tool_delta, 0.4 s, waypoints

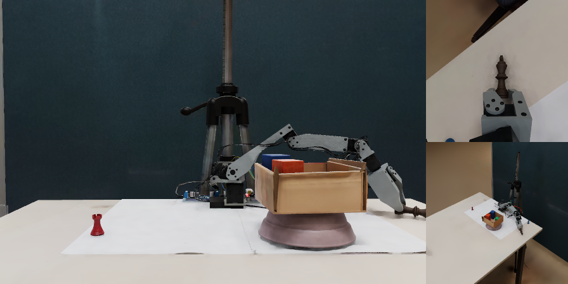R 289 117 579, 54 83 -13, -54 22 -81, 16. Camera 141, 0 5 100, 100 0 0

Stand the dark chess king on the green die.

R497513471488489566484
